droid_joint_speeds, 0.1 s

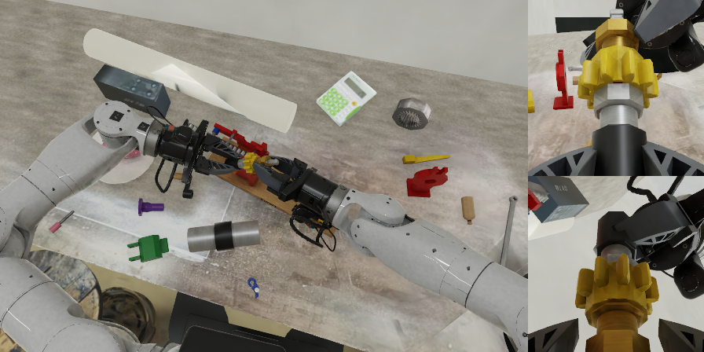R joints 39 -42 -55 -120 -41 12 -24, 421 41 273, 35 93 -12, -71 35 61, 43. L joints 1 -23 8 -90 -78 -4 -66, 420 112 231, 0 -97 -22, -100 0 1, 26. Camera 105 -29 965, 38 9 -92, 23 -97 0

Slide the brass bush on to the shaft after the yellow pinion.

[0.21, 0.29, -0.19, -0.09, -0.15, -0.16, -0.09, 0.52, 0.00, 0.00, 0.00, 0.00, 0.00, 0.00, 0.00, 1.00]
